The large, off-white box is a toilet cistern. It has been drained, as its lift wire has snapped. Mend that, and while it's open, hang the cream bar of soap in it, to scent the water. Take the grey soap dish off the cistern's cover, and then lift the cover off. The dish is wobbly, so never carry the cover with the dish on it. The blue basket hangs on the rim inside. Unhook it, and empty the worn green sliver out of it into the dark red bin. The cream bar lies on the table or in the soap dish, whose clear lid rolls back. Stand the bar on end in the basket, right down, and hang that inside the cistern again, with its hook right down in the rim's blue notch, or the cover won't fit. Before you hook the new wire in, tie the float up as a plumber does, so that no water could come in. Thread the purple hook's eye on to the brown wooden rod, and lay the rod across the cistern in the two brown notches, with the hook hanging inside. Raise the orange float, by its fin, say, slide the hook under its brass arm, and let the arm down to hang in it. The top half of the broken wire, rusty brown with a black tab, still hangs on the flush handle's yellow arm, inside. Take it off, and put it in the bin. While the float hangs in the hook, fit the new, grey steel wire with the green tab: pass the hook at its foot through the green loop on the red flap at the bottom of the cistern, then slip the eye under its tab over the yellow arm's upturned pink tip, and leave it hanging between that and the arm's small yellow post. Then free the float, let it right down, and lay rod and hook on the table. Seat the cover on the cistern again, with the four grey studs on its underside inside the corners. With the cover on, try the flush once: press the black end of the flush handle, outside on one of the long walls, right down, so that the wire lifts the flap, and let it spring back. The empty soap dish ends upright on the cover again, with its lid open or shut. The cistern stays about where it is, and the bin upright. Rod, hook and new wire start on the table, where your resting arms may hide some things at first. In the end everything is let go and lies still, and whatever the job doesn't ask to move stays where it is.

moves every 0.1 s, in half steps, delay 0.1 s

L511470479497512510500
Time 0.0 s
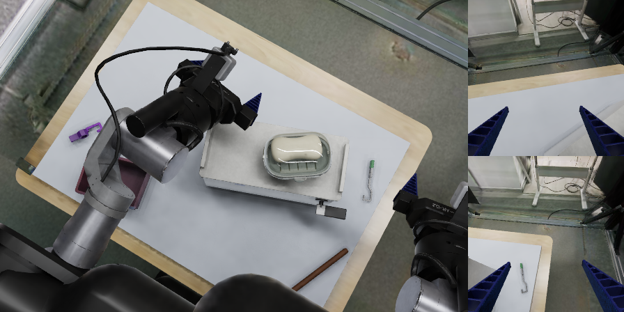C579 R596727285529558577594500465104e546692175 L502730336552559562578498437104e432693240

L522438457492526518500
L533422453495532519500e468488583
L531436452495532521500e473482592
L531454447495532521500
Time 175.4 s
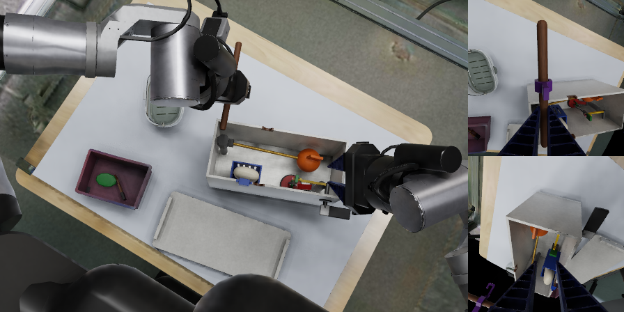C579 R546737290473593526504528404029e590665211 L497727326524596517596478483012e421636305

R482506460499478487500 L468532562501498508500
R485508461499476487500 L476548543500498506500
R483510461499476487500 L483560534
R485510461499478487500 L483570524500500504500
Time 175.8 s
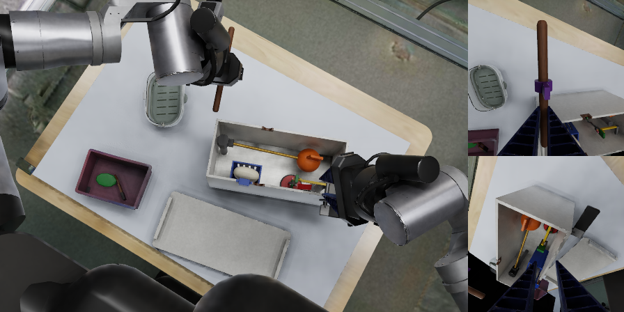C579 R543738284477594523521528407029e591665211 L493735336521596518597481483012e423639305

R482512460499476487500 L484570521
R485514461499476487500 L488572513501498504500e520552490
R485514461499478487500 L488576509e521554488
R492510473499486492500 L493546503
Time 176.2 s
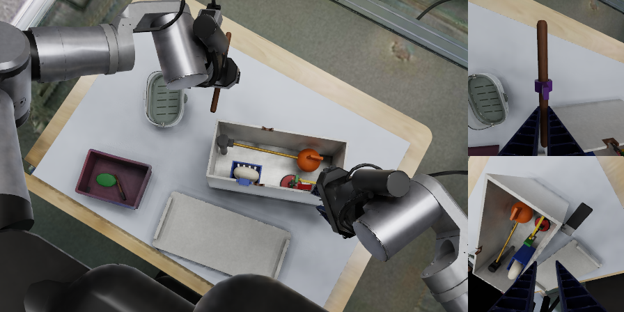C579 R540740278482596522539527412029e591665210 L492749340520596518597483483012e427648304

R492512473499486492500 L490544508500498504500
R490516468500480489500 L494560511
R482520460499476487500 L492574507
R489514472497486493500 L489546504
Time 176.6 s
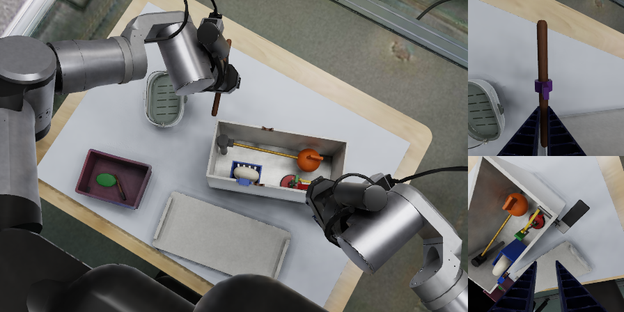C579 R538742274487597521551525418029e590666210 L491760341518597518597485483012e433655302

R485518465498482490500 L491540504
R483528455500472483500 L494550507
R470538443500464483500e481526495 L502544499
R474540444500464483500e477528491 L508526499
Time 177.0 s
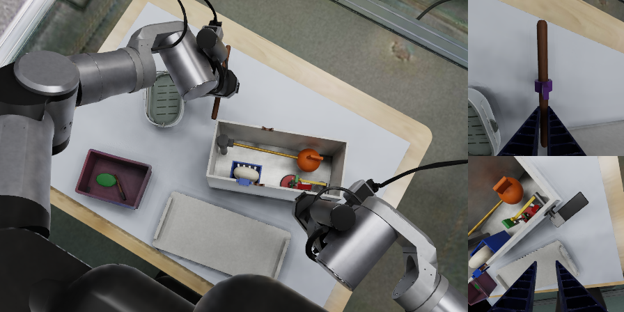C579 R535747268493597522566521428029e588667211 L491770342518597518597485483012e438661300

R473544442497466482500 L522516496
R474546444499468481500 L526514494
R474548444500468483500 L521520494
R479546446498470484500 L516520496
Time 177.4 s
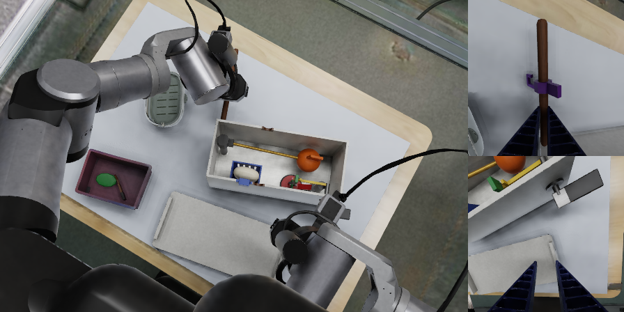C579 R530755259501597523584512447029e584672210 L496773341518597518598485484012e444664298

R487534460498480488500 L513512499
R492530467498484490500 L507510502
R493528471499486492500 L504510500
R492526469497488493500 L506510500
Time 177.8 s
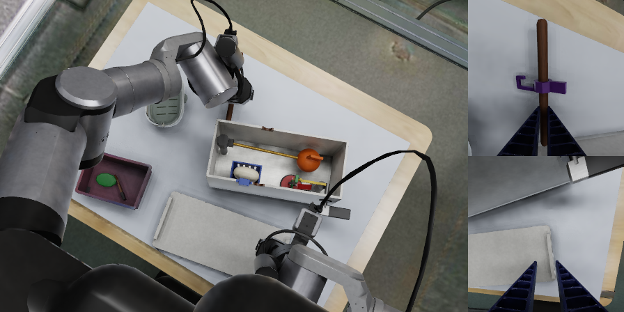C579 R527762253505597525591505460029e580676210 L499776340517597518598485484012e448666297

R495522476497490493500 L504508500
R496518478498490494500 L503504501
R499516481498492494500e491512488 L503504501
R497512482499494496500e491512488 L503504501
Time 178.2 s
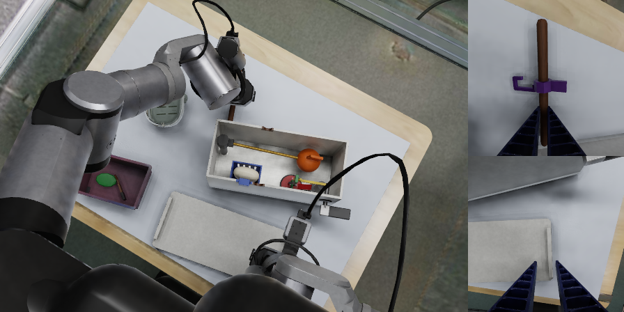C579 R525766250507596526595501468029e578677210 L500778340517597518598485484012e451667296

R499508485 L504506500
R500504489 L504510500
R501502491 L506512500
R501502491 L501508502
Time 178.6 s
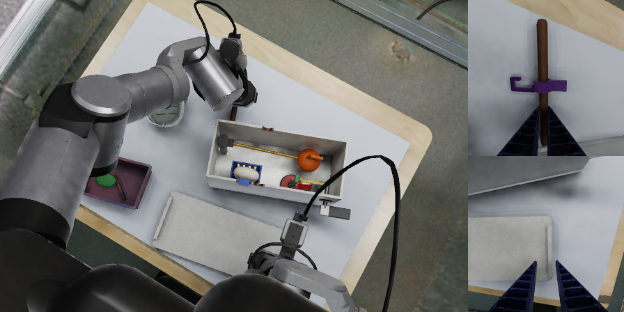C579 R525766249508596526595501469029e577678209 L501779340518597518598485484012e453668295

R501502491
R501502491
R501502491
R502502493
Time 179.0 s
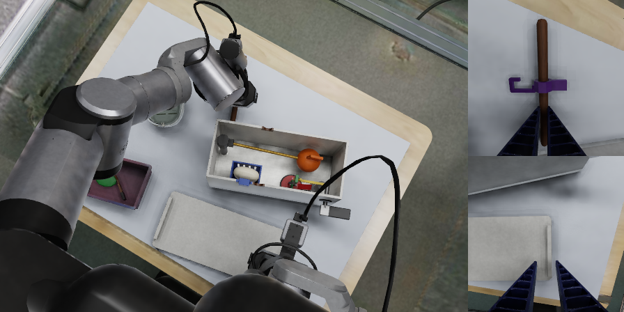C579 R525766249508596526595501469029e577678209 L501780340517597518598485484012e454668294

R500502496
hold
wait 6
L500500500501500502515
L500500500501500502515
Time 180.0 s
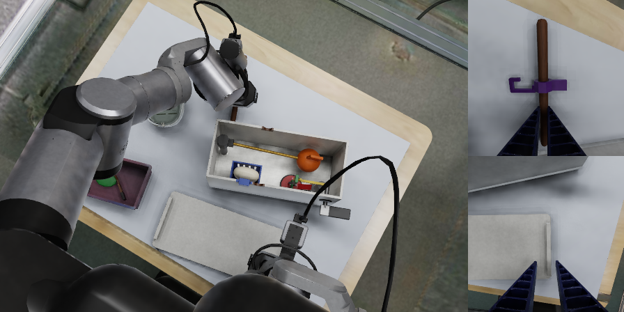C579 R525766248508596525595500469029e577678209 L501780340517597518598485484014e454668294

L502500499500500500509
hold
hold
hold
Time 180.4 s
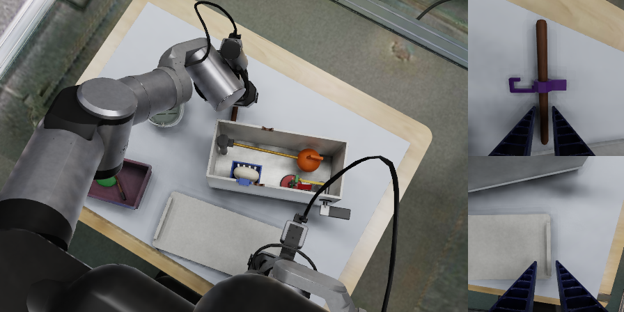C579 R525766248508596525595500469029e577678209 L501780340517597518598486484026e453667295

L490456491
L483414483
L481394479501506502500
L490394474500506500500
L480398471
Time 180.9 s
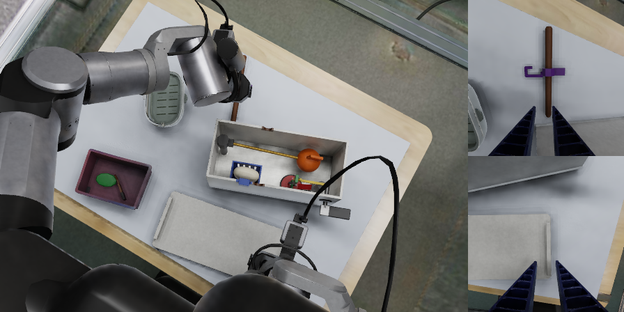C579 R525766248508596525595500469029e577678209 L496760338516597518598487486026e436656302

L473402463501504502500
L468420444499506503500e431458499
L463432431499508503500e432466490
L461464425499506503500
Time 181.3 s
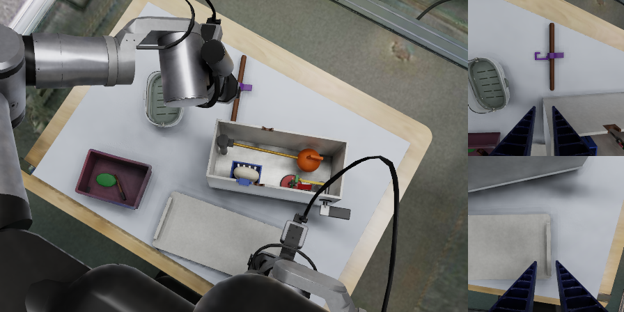C579 R525766248508596525595500469029e577678209 L488743328514597518598489484026e423646303

L469486430499506503500
L468498429497506503500
L468508433500506504500
L468518433500506504500
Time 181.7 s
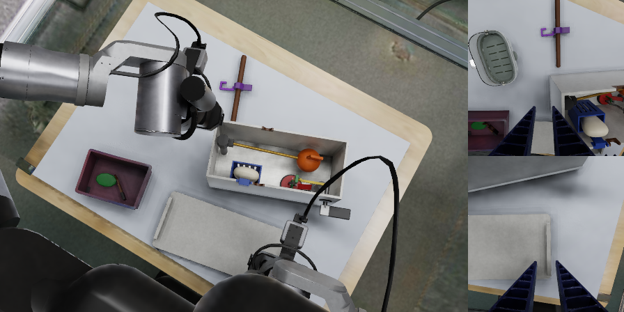C579 R525766248508596525595500469029e577678209 L482741316513598517598490481026e415643301

L469520430497506503500
L471524434498504505500
L471528436498504505500
L472530433497506503500e481530477
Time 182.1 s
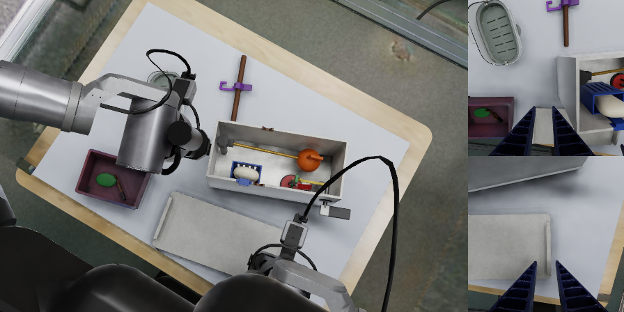C579 R525766248508596525595500469029e577678209 L476747302510598516597494477026e411646298

L471532434497506503500e482534475
L475534435497504503500
L474534437500504504500
L474536437498506505500
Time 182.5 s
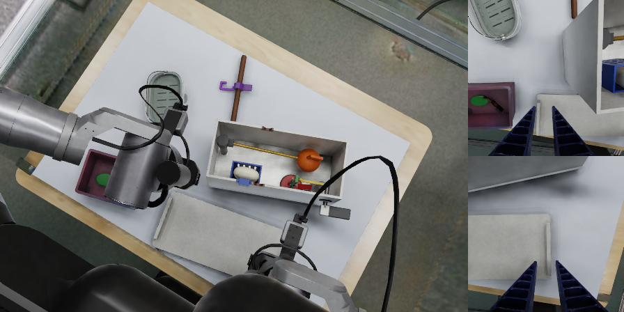C579 R525766248508596525595500469029e577678209 L471753291509598516597496474026e409652294

L473536435497506503500
L477534445499504503500
L482522460
L487518471499502503500
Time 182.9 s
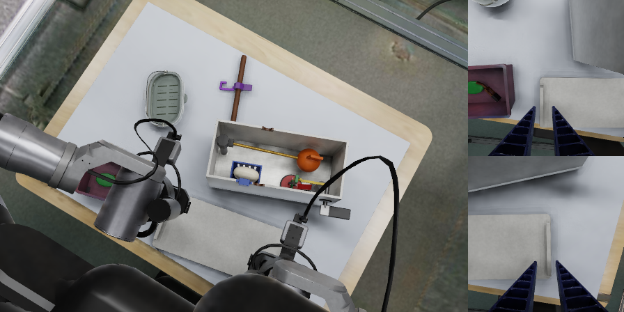C579 R525766248508596525595500469029e577678209 L466760280507599514596498471026e408657290

L487518473499502503500
L487518471499502503500
L488516479
L491514482499502503500
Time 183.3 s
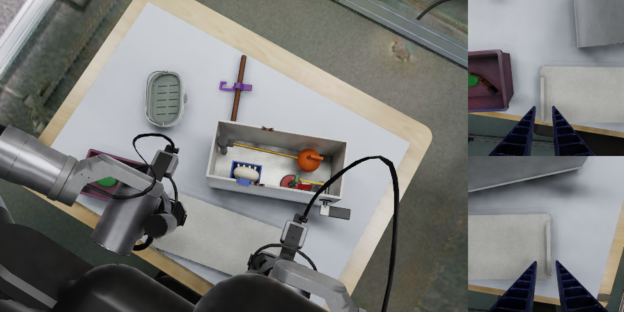C579 R525766248508596525595500469029e577678209 L464763275506599514595499470026e407660288

L492510486
L494508490e492510486
L492508490e492510486
L494508490
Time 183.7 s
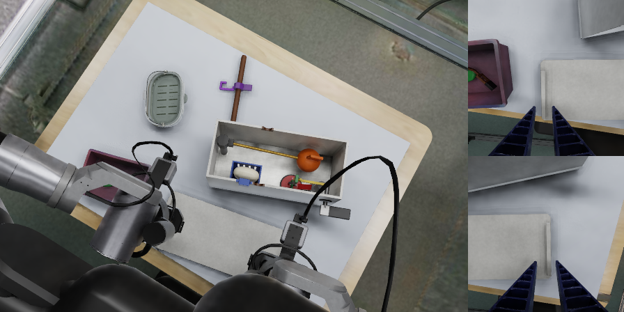C579 R525766248508596525595500469029e577678209 L462765272505599513595499469026e407662286

L496508491501502502500
L496506491
hold
hold
